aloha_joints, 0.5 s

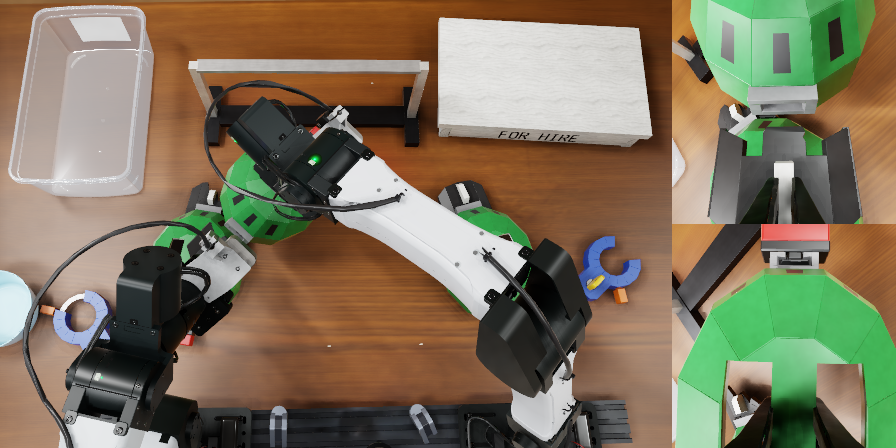R joints 47 115 101 -52 13 88, 347 86 148, 40 15 -90, -60 -70 -38, 18. L joints -11 37 30 -39 3 37, 221 193 150, 68 -20 -71, -61 -69 -38, 8. Camera 30 32 894, 31 -1 -95, -2 -100 0
[-0.188, 0.640, 0.530, -0.683, 0.045, 0.640, 0.09, 0.825, 2.016, 1.768, -0.911, 0.223, 1.533, 0.19]

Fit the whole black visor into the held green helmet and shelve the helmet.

[-0.223, 0.725, 0.573, -0.685, 0.016, 0.595, 0.00, 0.825, 2.016, 1.768, -0.911, 0.220, 1.533, 0.00]
